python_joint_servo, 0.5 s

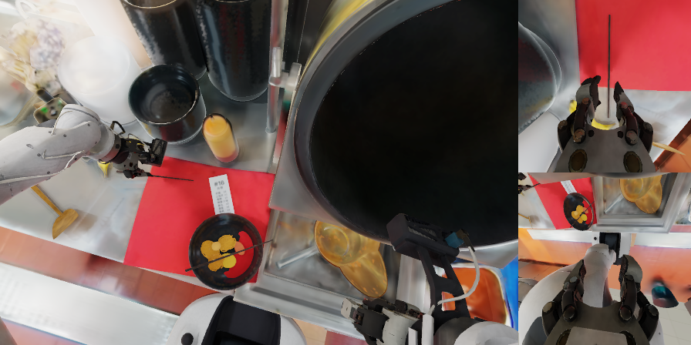R joints -69 65 118 -120 91 35 70, 243 -139 444, 9 21 -97, -1 -98 -21, 62. L joints -14 -33 45 -67 53 -53 10, 439 402 58, 6 -35 -94, -99 -13 -1, 23. Camera 256 17 872, 30 9 -95, 27 -96 0
right.servo_j([-1.207, 1.132, 2.052, -2.089, 1.593, 0.606, 1.215])
right.gripper.move(0.062)
left.servo_j([-0.249, -0.580, 0.785, -1.172, 0.934, -0.918, 0.174])
left.gripper.move(0.023)

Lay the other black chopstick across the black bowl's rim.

left.servo_j([-0.259, -0.613, 0.848, -1.153, 0.903, -0.897, 0.198])
left.gripper.move(0.024)
